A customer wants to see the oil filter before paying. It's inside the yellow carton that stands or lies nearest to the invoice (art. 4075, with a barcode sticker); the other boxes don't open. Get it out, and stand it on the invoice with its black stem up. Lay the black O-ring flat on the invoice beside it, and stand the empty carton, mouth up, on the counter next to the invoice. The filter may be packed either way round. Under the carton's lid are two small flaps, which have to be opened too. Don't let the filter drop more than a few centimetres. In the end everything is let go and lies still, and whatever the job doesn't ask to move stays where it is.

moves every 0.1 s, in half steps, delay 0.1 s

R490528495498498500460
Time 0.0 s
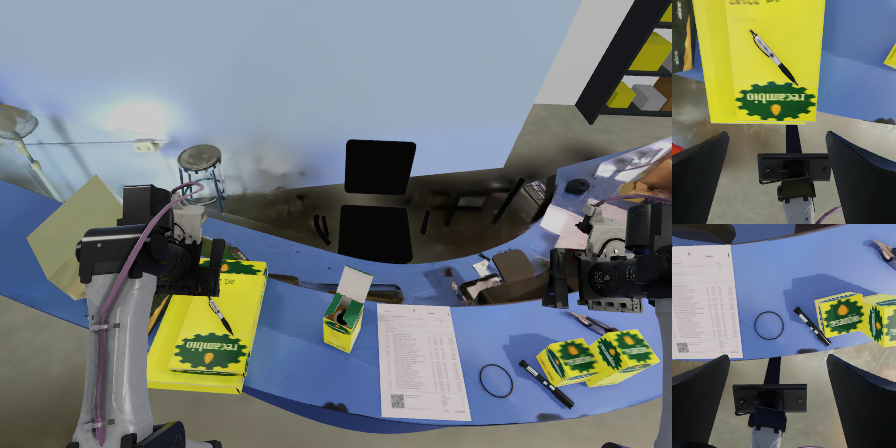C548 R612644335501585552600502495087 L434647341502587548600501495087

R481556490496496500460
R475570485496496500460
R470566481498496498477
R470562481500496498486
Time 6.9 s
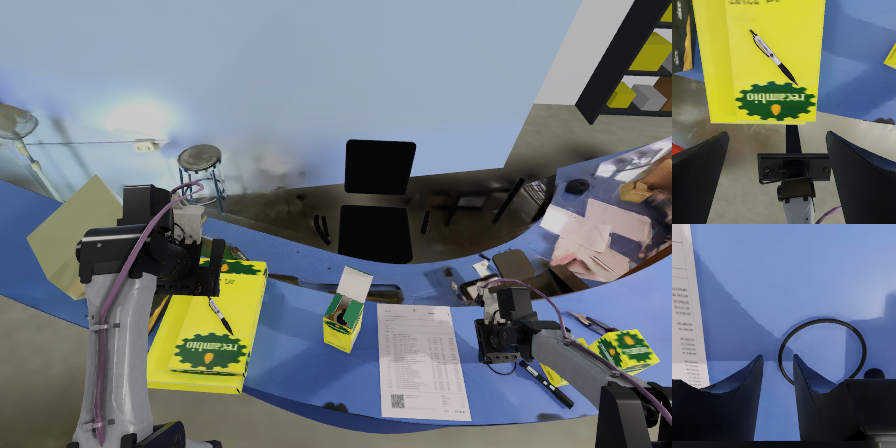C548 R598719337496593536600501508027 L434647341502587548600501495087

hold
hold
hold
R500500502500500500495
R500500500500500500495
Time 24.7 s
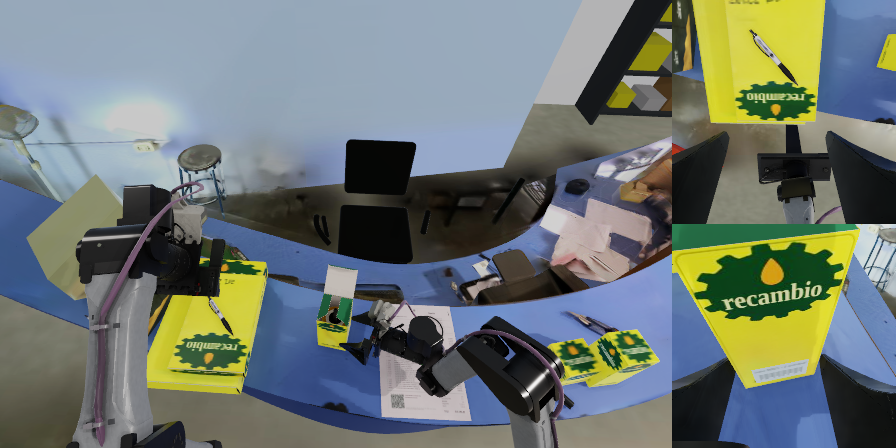C548 R509708349408508539540501592075 L435647341502588548600501494071

R504450498500508502490 L582512503504522498460
R504450498502506502490 L562504501506514499460
R510450499506514505490 L561500496506512499460
R512452499508522505490 L567500497508514499479
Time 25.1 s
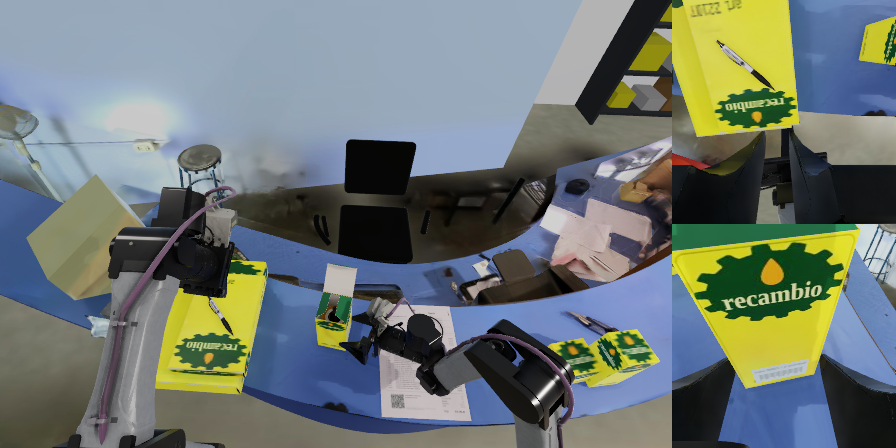C548 R509706349410512541542503591075 L446650343509588547598499482011

R517454496506528505490 L581504498508518497500
R518458500506526505490 L559502496506512499500
R522462504506528505490 L557502496506510499500
R526466505506532505490 L564502501508514499500
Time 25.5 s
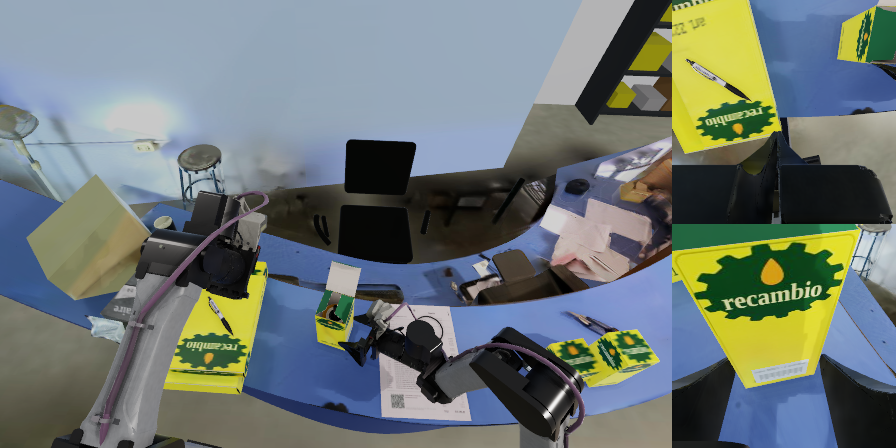C548 R510704348415512552552502585075 L460651343516587547595499470000

R526466503506534505490 L578506500508518497500
R522464504506528505490 L559506498506512499500
R521470506507522507490 L558508500504512498500
R519480506507518507490 L566510503504514498500
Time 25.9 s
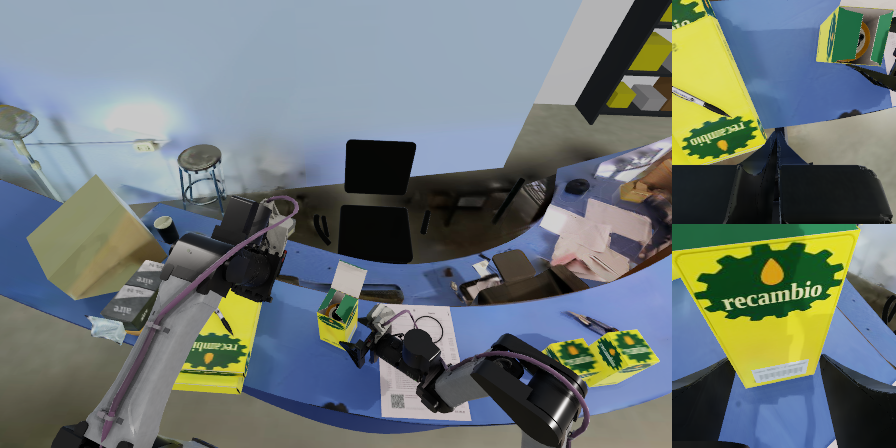C548 R511704348422513561562501579075 L471652343522585548592499461000

R518492502506514505490 L580514504504518498500
R514498499504510502490 L560518504500512500500
R512504497502506502490 L560520506500512502500
R513504495 L568518507502514500500
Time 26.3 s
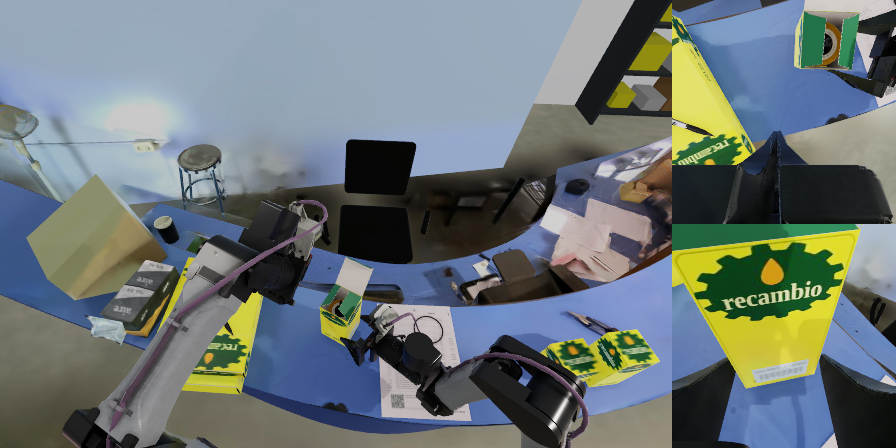C548 R512702349425509566566500575075 L482653343528583548587498451000

R511502493 L584518507504520500500
R509500493 L564512507504514500500
R509498495 L563508509504514500500
R509498495 L567502511506514499500
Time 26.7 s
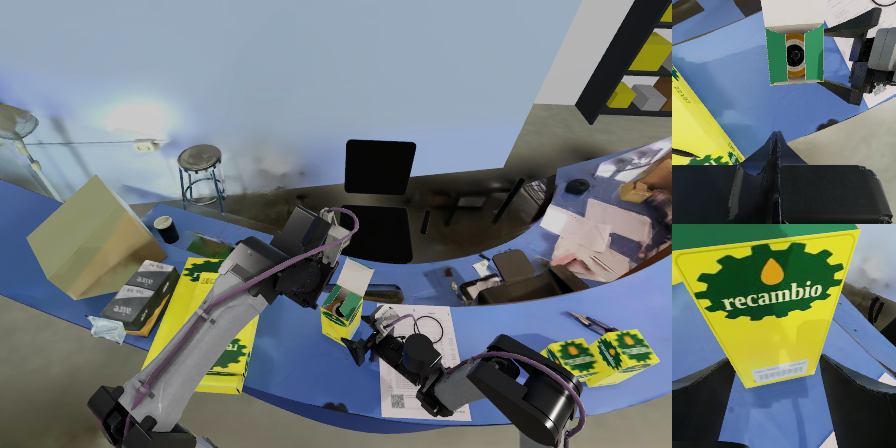C548 R513703349426509566567500574075 L495657344533584544581499441000

R509498493 L573500512508516497500
R509498493 L565498511508516497500
R509498493 L543492509506510497500
R509498493 L533496512506508497500
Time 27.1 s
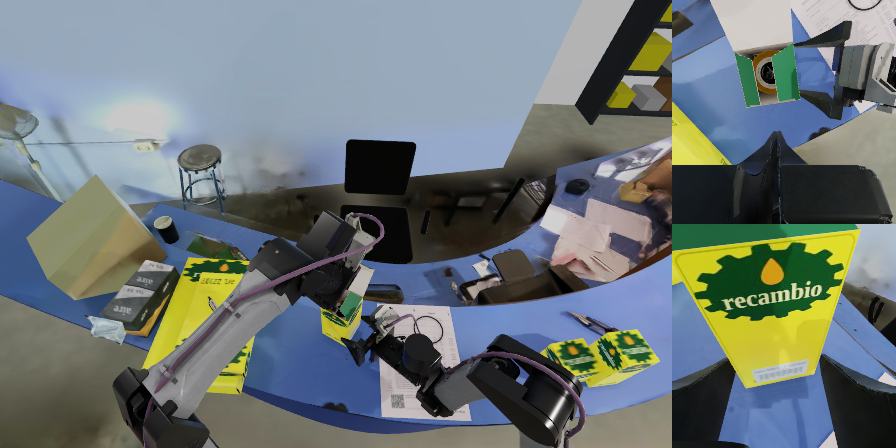C548 R513703349426509566567500574075 L504660344536583542576499435000

R509498495 L529500515508506497500
R506498497 L529506513506506497500
R502494498 L523514508504506498500
R502494498 L517520506
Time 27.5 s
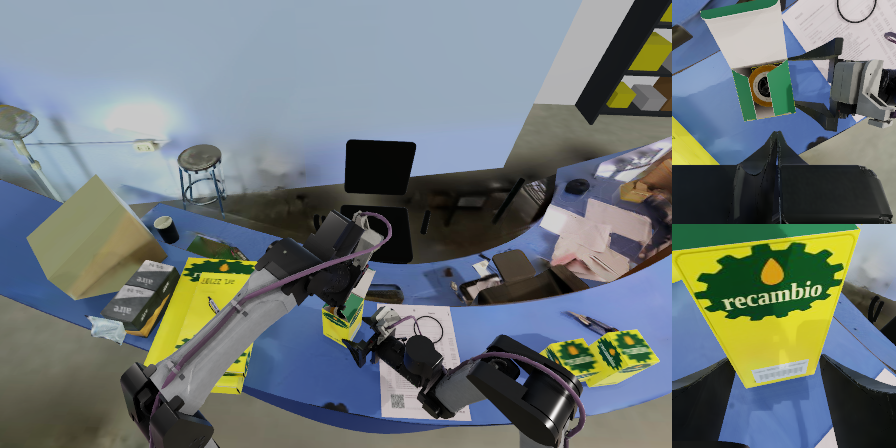C548 R513703348426509567567500574075 L508659346539581544575499434000

R502494498 L516524504500506504500
R502494498 L516524504500506504500
R502494498 L517524506500506502500
R502494498 L514520503500506502500
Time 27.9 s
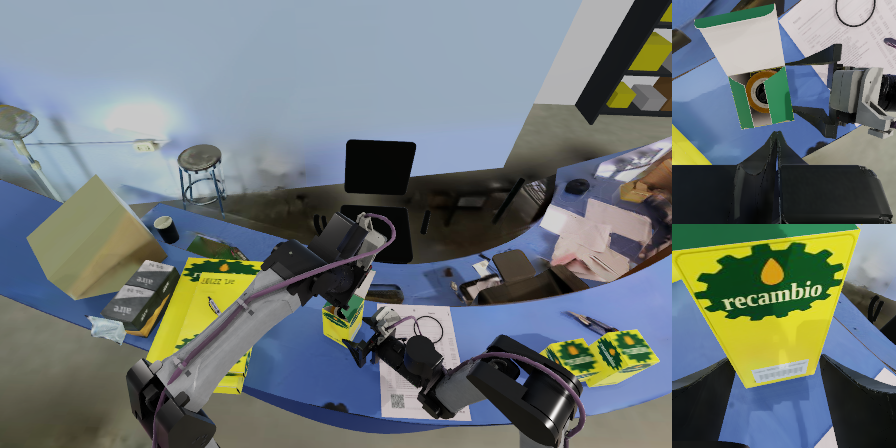C548 R514704348426509567567500574075 L510661347540581543575499433000

R500492500 L510516501
R500492500 L508512499
R500492500 L508510499
R500492500 L508510501
R500492500 L508510501
R500492500 L508510501
R500492502 L506510501
R500492502 L506508501
R500492502 L506508501
R500492502 L506508501
R500492500 L506508501
R500492500 L506508501
R500492500 L506508501
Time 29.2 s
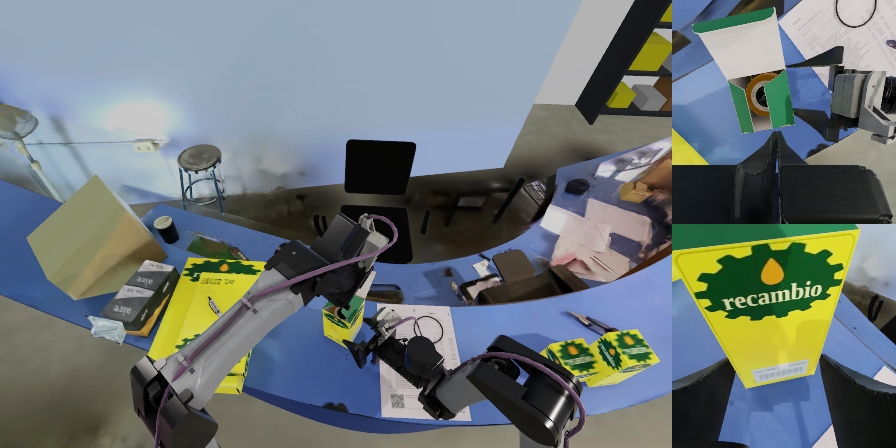C548 R514704348426510567567501574075 L511663348540581543574499433000

R500492502 L504508498
R500492502 L502506500
R500492502
R500492500
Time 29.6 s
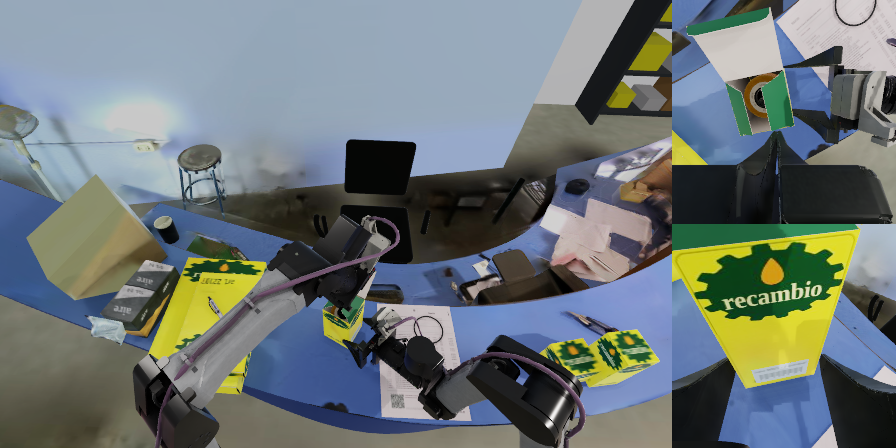C548 R514704348426510567567501574075 L511663348540581543573500432000

R500492500
R506498497 L504508500500494500500
R515502494500500502490 L508516501500488500500
R521510490 L508522499500484500500
R523512490496500500490 L506522501500478500500
R517510496 L500516502500480500500
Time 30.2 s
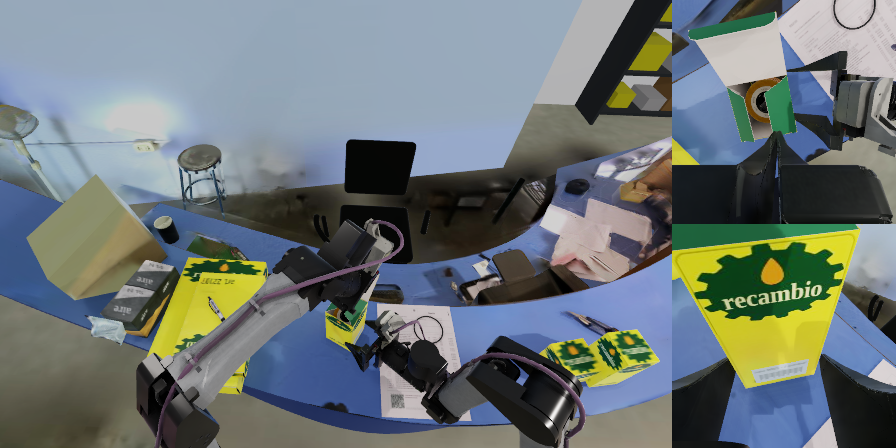C548 R516704346426509567567501574075 L513666347539581544575500433000

R510510499 L500512502500480500500
R508508501 L502512504500480500500
R510512501 L502512502500482500500
R510522501 L504514504498480500500
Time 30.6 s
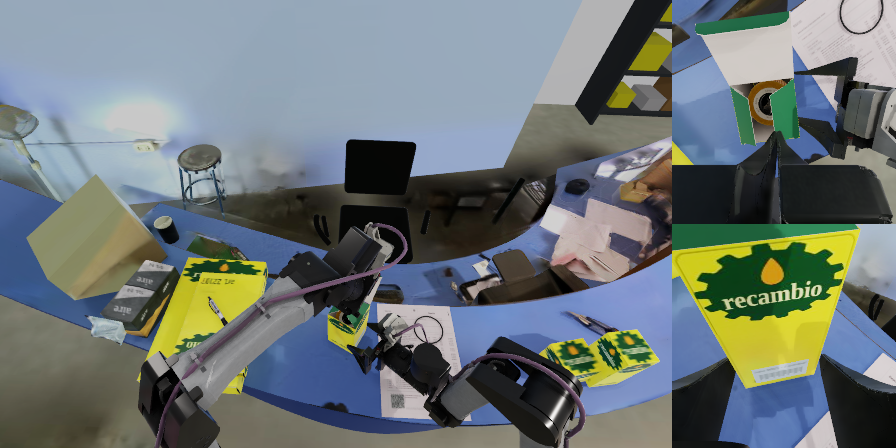C548 R517704345426508567567501574075 L514668347536581546579501438000

R508528503 L502516504498480500500
R508534505494500497490 L504514504500480498500
R508534503494500495490 L500508504500484498500
R508530503494500495490 L498504502500488500500
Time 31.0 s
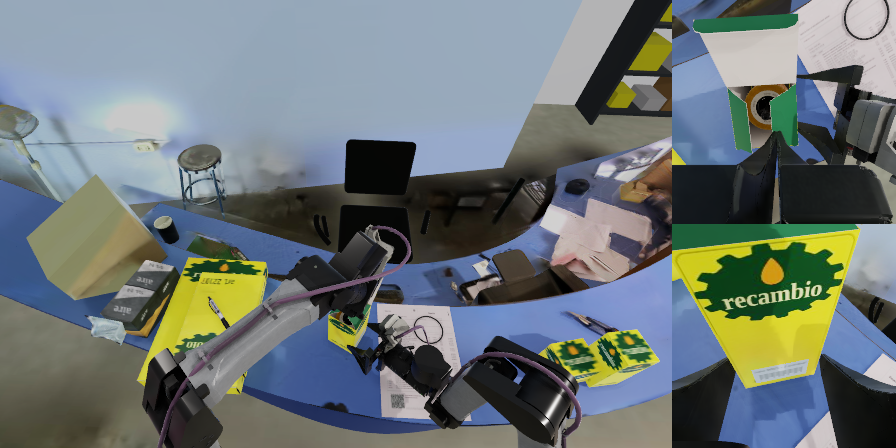C548 R517705345426507567567502574075 L515671347533581548582500443000

R508526505494500495490 L496500504500490500500
R508524505494500495490 L498500504500492500500
R508524505 L498500502500494500500
R508524505 L498498502500494500500
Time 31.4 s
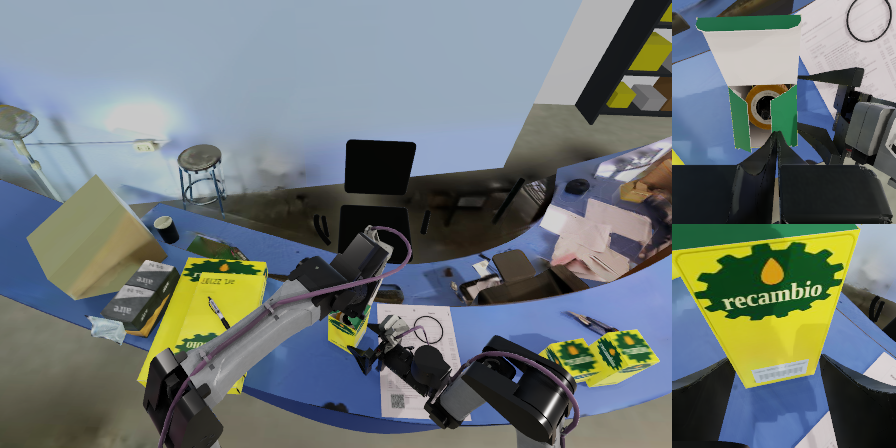C548 R517705345426507567567502574075 L515671347532581549583500445000

R508524505 L498498502500494498500
R508524505 L498498502500494498500
R508522503 L498498502500494500500
R504514502 L498498502500494500500
R502508500 L498496502500494498500
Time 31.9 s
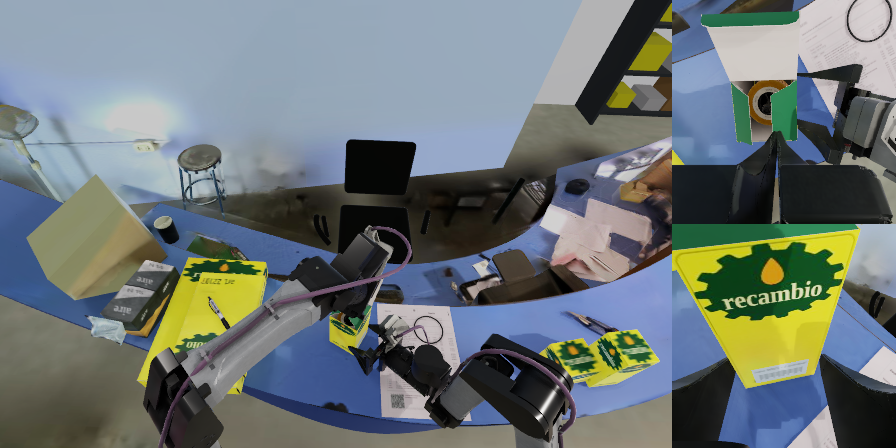C548 R518707345426509567567502574075 L515672347532581549584500445000

R500506500 L498496502500494498500
R500506500 L498496502500494498500
R502506500 L498496502500494500500
R502504500 L498496502
R500506500 L498496502
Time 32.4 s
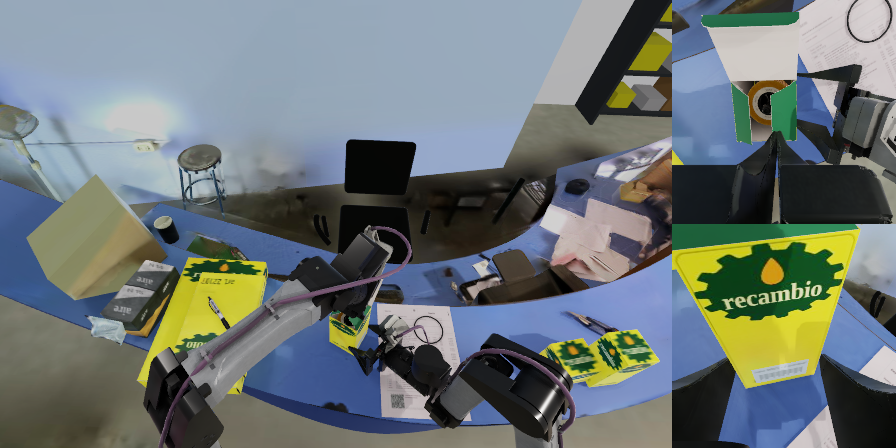C548 R518707345426509567567502574075 L515672347531581549584500446000

R502506500 L498496502
R502506500 L498496502
R502506500 L498496502
R502506500 L498496502
R502506500500500500514 L498496502
R502504500500500500513 L498496500
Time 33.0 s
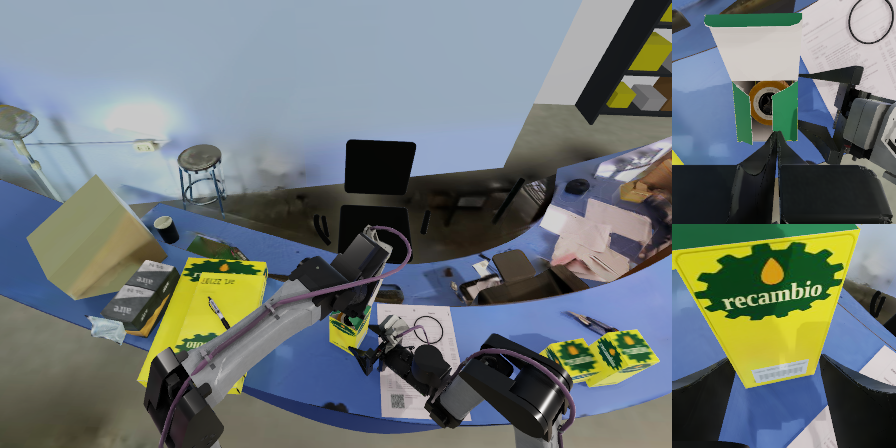C548 R518707345426509567567502574075 L515672348531581549585500447000

R502504500500500500512 L500494500
R500504500 L500494500
R500504500 L502494500
R500506500 L502494502
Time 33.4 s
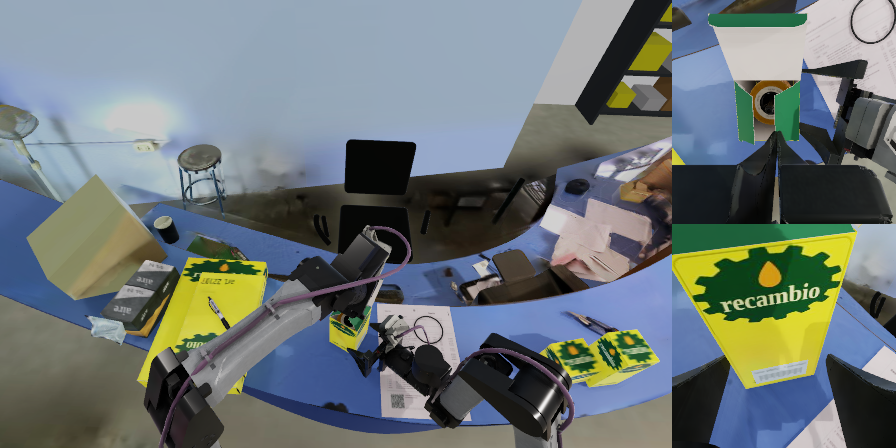C548 R518708345426509567567502574086 L514672348530582549585501447000

R502504500 L502494500
R500504500 L502494500
R496504504500494498500 L502494500
R489502507500486498500 L502494500
R485502510502480498500 L502494500
R477498512502476498500 L502494500
R477498508504480498500 L502494502
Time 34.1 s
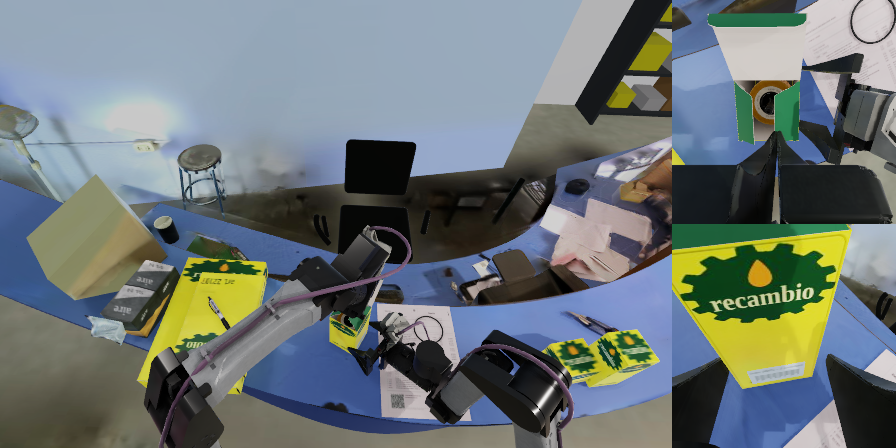C548 R517708347423509563563503578086 L514672347530582549585501447000

R477496506506478499500 L502494502
R477498508506476499500 L502494502
R481496508506480499500 L502496502
R483498504504486496500 L502496502
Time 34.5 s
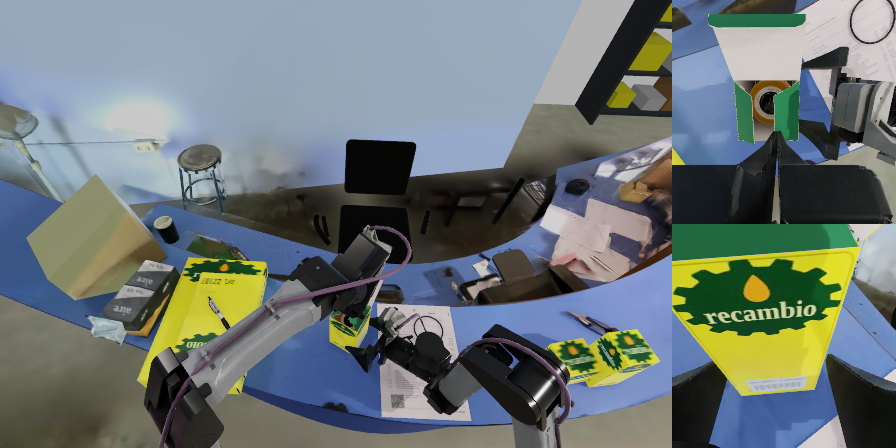C548 R515708348416508554554504584086 L514672347530582549585501447000

R488500501504492496500 L500496502
R490498503506496499500 L502496502
R491494505506498499500
R493494507506498499500 L502496502
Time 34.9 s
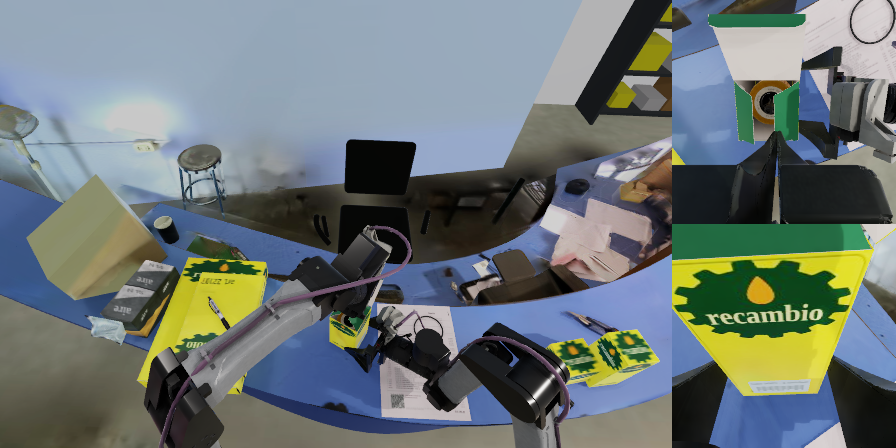C548 R514708347415509552552504585086 L514672348530582549585500447000

R491494507506498499500
R493494507506498499500
R493494507506498499500
R493494507506498499500
R493494509506498499500
R493494509506500499500
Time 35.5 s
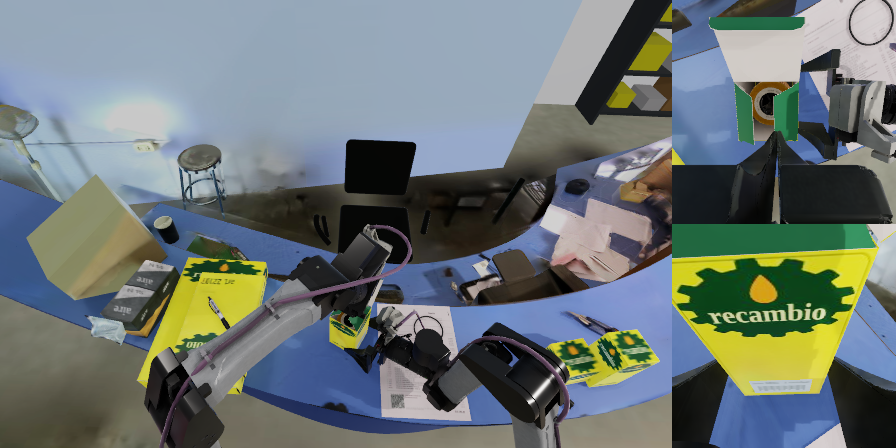C548 R514708347414509551551504586086 L515671348530581550585500447000

R493494509506500499500
R495494510506500499500
R495494510506500499460
R495494510506500499460
R493494509506500499460
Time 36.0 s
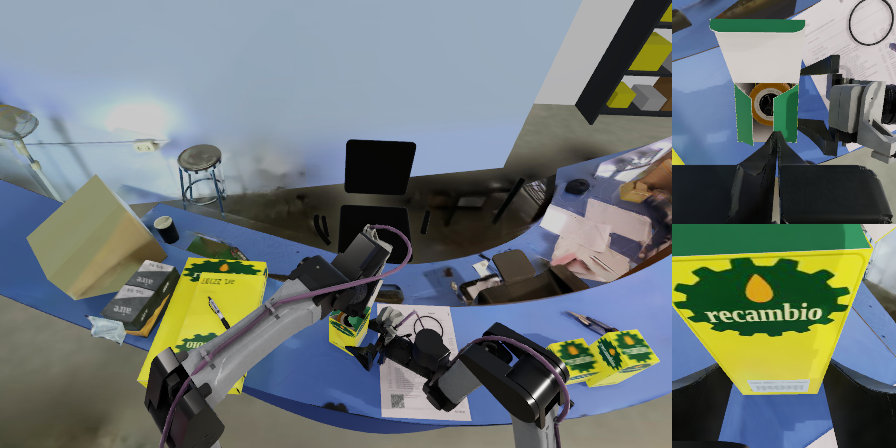C548 R514708347414509551551504586074 L515671348530581550585500447000

R493494509506500499460
R495494510506500499460
R495494508
R495494508
R495494508
R495494508
R495494508
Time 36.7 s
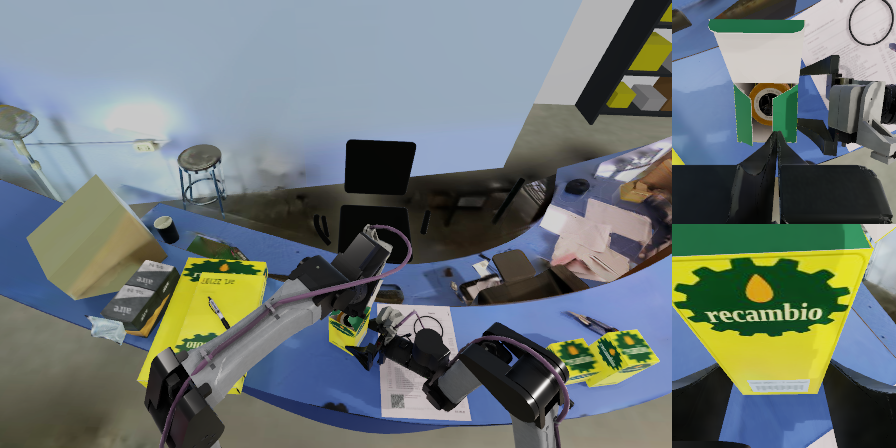C548 R514708347414509551551503586074 L515671348530581550585500447000

R495494508
R495496506
R498496504
hold
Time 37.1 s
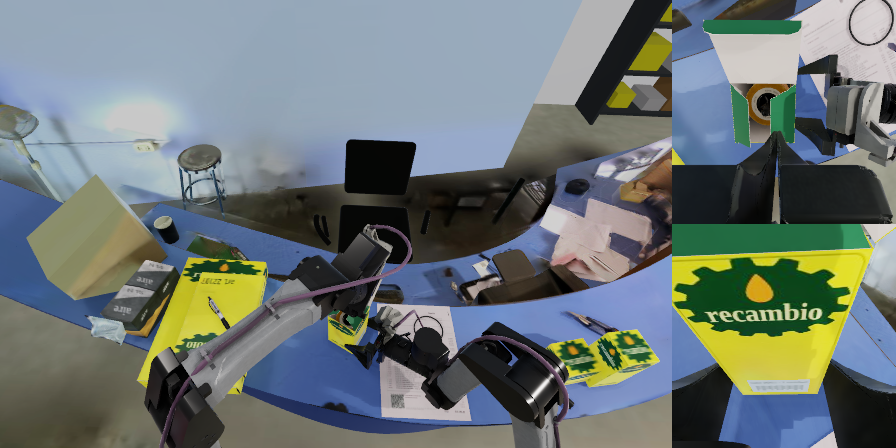C548 R514708348414508551551501586074 L515671348530581550585500447000

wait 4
L490518497
L481538494
L479550492
L479544486
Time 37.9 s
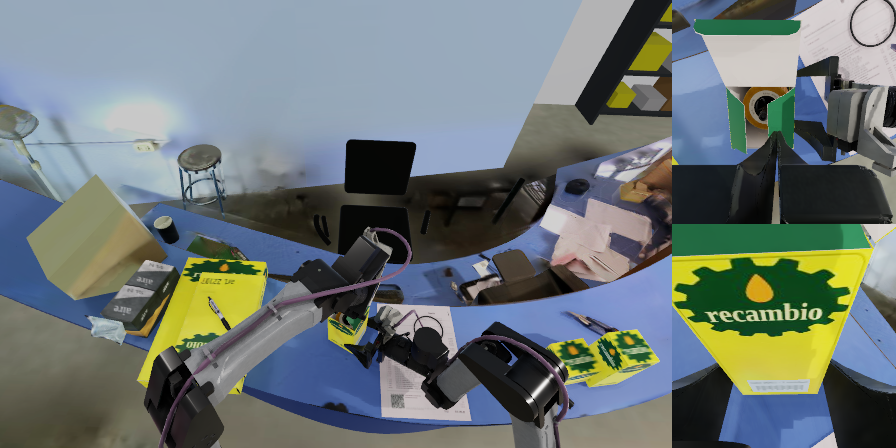C548 R513708348414508551551501586074 L515675348530582549585501447000

L485526492
L485520494
L480514496
L476506499
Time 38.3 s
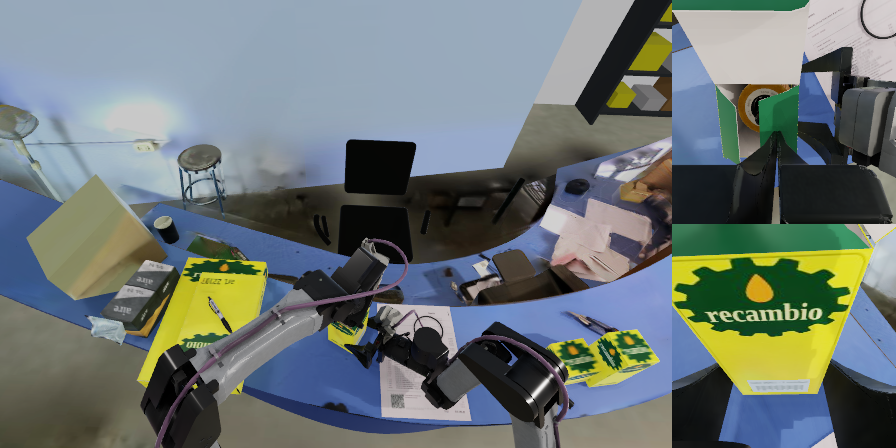C548 R513708348414509551551501586074 L514682347530582549585501447000

L472494503
L469490507
L467486507
L467482505
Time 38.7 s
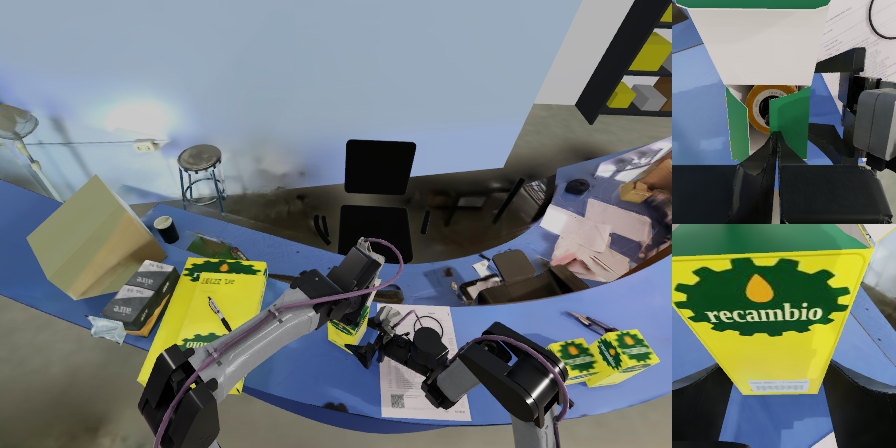C548 R513708348414509551551501586074 L511682349529582549585501448000

L465480504
L465478506
L463480510
L461482512502504496500
